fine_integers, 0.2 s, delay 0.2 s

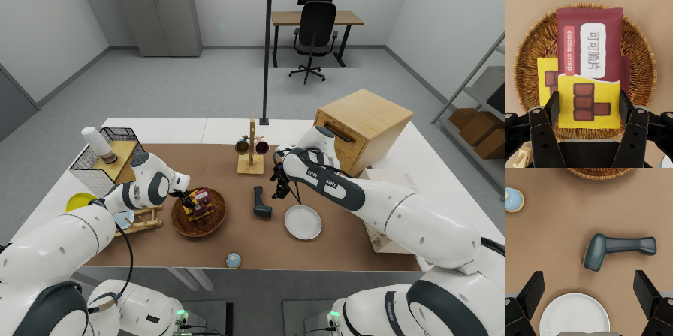R 418 -60 242, -1 42 -91, 100 3 0, 87. L 420 313 150, 14 -23 -96, -86 -52 0, 66. Camera -81 17 964, 65 1 -76, 1 -100 -1
41813,-6003,24159,-19470,-20133,-4260,8700,42025,31306,15035,25985,-14654,3544,6594

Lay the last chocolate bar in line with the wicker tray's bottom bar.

41592,-6983,26345,-19504,-20075,-4150,8760,41680,32345,13308,26316,-14449,3595,2599
